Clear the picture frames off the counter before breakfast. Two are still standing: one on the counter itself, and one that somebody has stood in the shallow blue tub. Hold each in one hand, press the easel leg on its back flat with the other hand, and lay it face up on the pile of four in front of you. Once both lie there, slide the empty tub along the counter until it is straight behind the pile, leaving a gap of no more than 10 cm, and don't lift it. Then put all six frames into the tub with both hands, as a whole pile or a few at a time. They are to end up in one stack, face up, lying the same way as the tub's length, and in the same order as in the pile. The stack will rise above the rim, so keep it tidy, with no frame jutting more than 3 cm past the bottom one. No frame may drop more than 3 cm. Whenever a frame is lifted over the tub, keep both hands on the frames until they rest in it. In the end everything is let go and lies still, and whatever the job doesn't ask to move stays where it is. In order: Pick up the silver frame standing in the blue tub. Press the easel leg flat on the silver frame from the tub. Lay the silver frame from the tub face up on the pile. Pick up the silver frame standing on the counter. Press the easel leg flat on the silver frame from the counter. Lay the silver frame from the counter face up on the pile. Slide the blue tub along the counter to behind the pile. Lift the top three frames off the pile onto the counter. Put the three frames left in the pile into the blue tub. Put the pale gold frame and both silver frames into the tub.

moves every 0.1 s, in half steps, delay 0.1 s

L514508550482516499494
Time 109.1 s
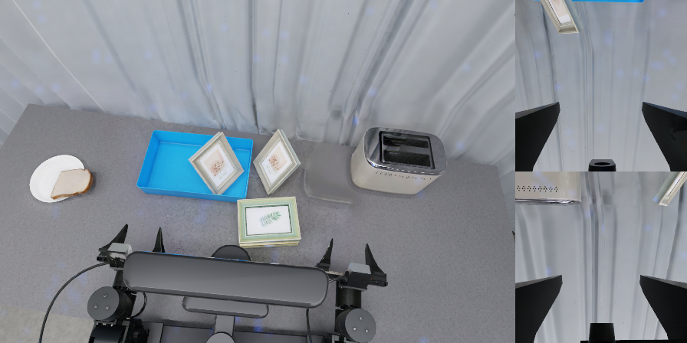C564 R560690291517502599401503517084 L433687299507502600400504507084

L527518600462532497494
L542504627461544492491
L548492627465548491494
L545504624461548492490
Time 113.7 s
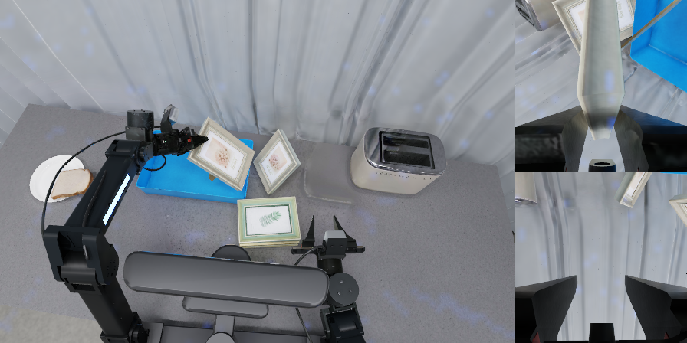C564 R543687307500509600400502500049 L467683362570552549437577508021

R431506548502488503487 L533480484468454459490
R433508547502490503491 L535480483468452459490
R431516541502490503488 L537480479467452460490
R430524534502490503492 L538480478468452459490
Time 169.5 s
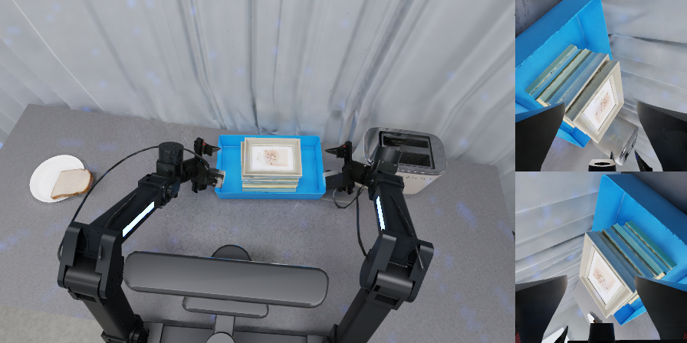C564 R562706360444555563518581445072 L472704360561554559517419557073

R498498497 L502494503
L501496502
L500496503
L498498501
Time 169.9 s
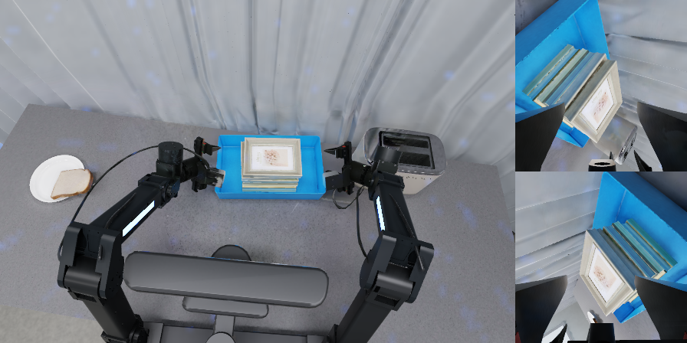C564 R562705359444554562518582445072 L472703360561553559517418555073

hold
hold
hold
hold
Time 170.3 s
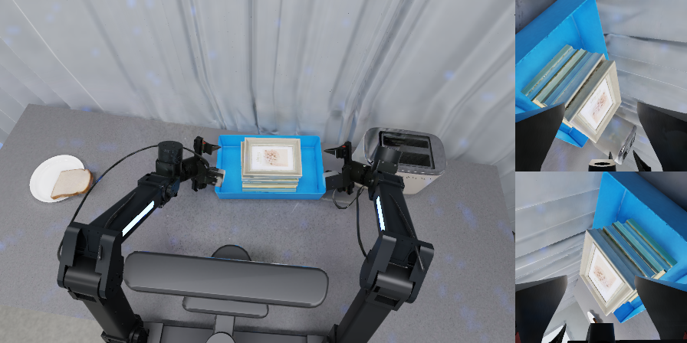C564 R562705359444554562518582445072 L472703360561552559517418555073

hold
hold
hold
hold
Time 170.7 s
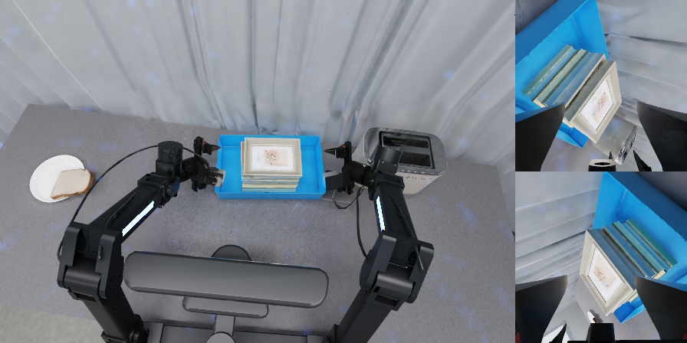C564 R562705359444554562518582445072 L472703360561553559517418555073

hold
hold
hold
hold
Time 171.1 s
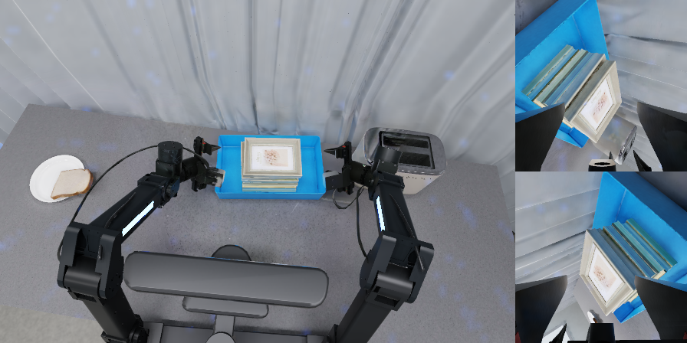C564 R562705359444554562518582445072 L472703360561553559517418555073

hold
hold
hold
hold
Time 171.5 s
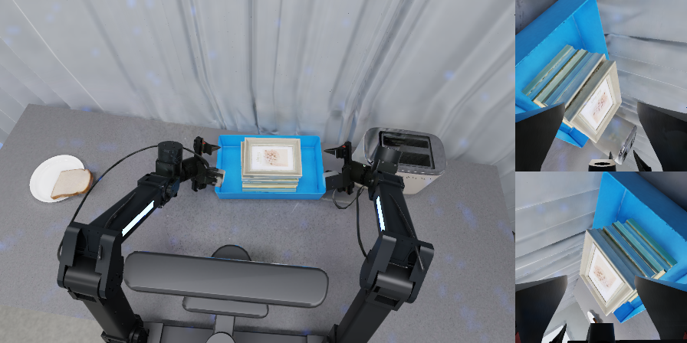C564 R562705359444554562518582445072 L472703360561553559517418555073

done
